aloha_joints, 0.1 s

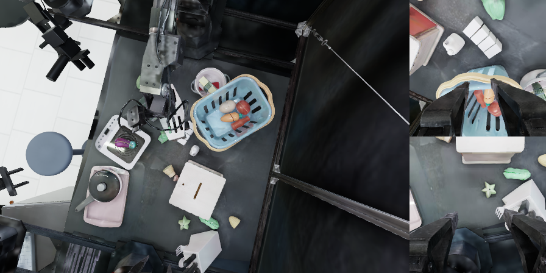R joints -45 -47 39 14 76 -34, 95 -295 234, 7 41 -91, 99 -16 0, 57. L joints 3 -2 15 10 67 62, 64 97 174, 16 -17 -97, -46 86 -23, 27. Camera 145 48 758, -1 4 -100, 97 23 0
[0.052, -0.037, 0.258, 0.170, 1.171, 1.074, 0.47, -0.779, -0.818, 0.684, 0.252, 1.334, -0.600, 1.00]

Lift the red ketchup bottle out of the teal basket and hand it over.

[0.201, -0.102, 0.351, 0.269, 1.134, 1.088, 0.36, -0.779, -0.818, 0.684, 0.252, 1.334, -0.600, 1.00]
